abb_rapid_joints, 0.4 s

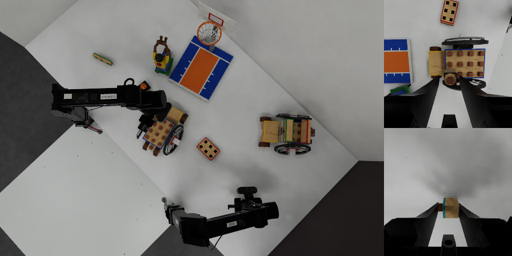R joints -39 100 76 -63 -6 -84, 269 -494 42, 5 5 -100, 72 -69 0, 42. L joints -42 99 98 -74 9 32, 260 37 173, 6 -28 -96, -97 -26 2, 43. Camera 244 -179 1233, 8 7 -99, 71 -70 0
T_ROB_R: MoveAbsJ [-38.7,100.4,76.5,-62.8,-5.7,-84.1], vmax, fine, tool0;
T_ROB_R: g_MoveTo 42.5;
T_ROB_L: MoveAbsJ [-42.1,98.9,97.7,-73.8,8.7,31.9], vmax, fine, tool0;
T_ROB_L: g_MoveTo 43.1;

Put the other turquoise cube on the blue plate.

T_ROB_R: MoveAbsJ [-28.1,97.9,80.5,-68.3,-25.5,-56.4], vmax, fine, tool0;
T_ROB_R: g_MoveTo 0.0;
T_ROB_L: MoveAbsJ [-41.2,106.2,104.5,-54.4,25.9,36.9], vmax, fine, tool0;
T_ROB_L: g_MoveTo 43.9;
